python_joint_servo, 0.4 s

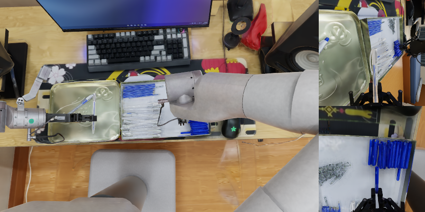R joints 111 42 -141 -115 -135 -42 -36, 306 -232 56, -5 -6 -100, -99 -10 6, 5. L joints -55 69 91 -114 -129 29 1, 292 51 87, 7 -82 -56, -10 -57 82, 8. Camera 164 -166 768, 23 0 -97, -2 -100 -1
right.servo_j([1.937, 0.732, -2.459, -1.999, -2.363, -0.733, -0.635])
right.gripper.move(0.005)
left.servo_j([-0.962, 1.201, 1.589, -1.997, -2.257, 0.506, 0.015])
left.gripper.move(0.008)

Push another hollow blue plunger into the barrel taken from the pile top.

right.servo_j([1.966, 0.736, -2.446, -1.968, -2.327, -0.699, -0.642])
right.gripper.move(0.000)
left.gripper.move(0.000)
